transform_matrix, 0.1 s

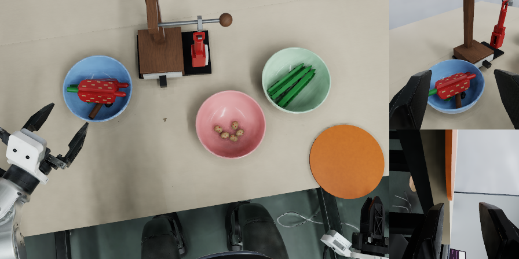R 112 -317 14, 96 -28 -4, 4 1 100, 34. L 312 216 161, 79 -57 -23, -59 -80 -6, 60. Camera 146 27 816, 19 -2 -98, -12 -99 0
right matrix: 0.279 0.043 0.959 0.112 0.960 0.007 -0.279 -0.317 -0.019 0.999 -0.039 0.014; gripper: 0.034
left matrix: 0.154 -0.593 0.790 0.312 -0.185 -0.803 -0.567 0.216 0.971 -0.059 -0.233 0.161; gripper: 0.060

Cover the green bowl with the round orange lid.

right matrix: 0.171 -0.004 0.985 0.101 0.985 0.001 -0.171 -0.307 0.000 1.000 0.004 0.009
left matrix: 0.155 -0.594 0.790 0.311 -0.186 -0.802 -0.567 0.216 0.970 -0.059 -0.234 0.161
